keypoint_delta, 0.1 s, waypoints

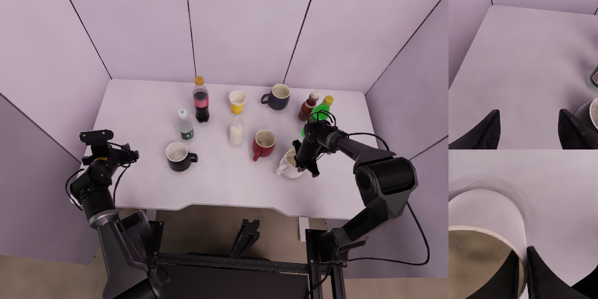R 295 843 363, 4 99 -12, 31 -13 -94, 5. L -303 682 352, -11 66 74, 99 1 14, 49. Camera 925, 2 89 46, 100 -2 0

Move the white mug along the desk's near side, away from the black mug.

R501472500500499498497501507 L499500500505501500496500499
